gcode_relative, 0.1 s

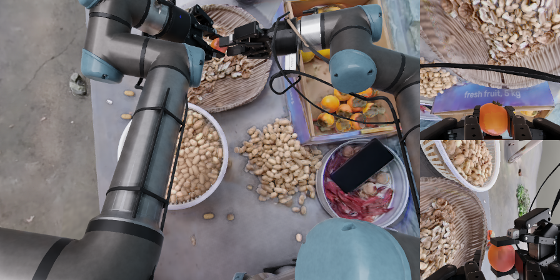R 661 -92 209, 15 87 -47, 8 46 89, 47. L 665 -73 204, -14 -77 -62, 98 -18 -1, 35. Camera 354 39 884, 13 -9 -99, -13 -99 7

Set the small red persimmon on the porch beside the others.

T1 G91 G1 X-18.2 Y-4.6 Z0.7 A-3.0 B-0.1 C1.2 S46.8
T2 G91 G1 X2.3 Y26.1 Z-0.1 A1.9 B-0.1 C0.8 S0.0
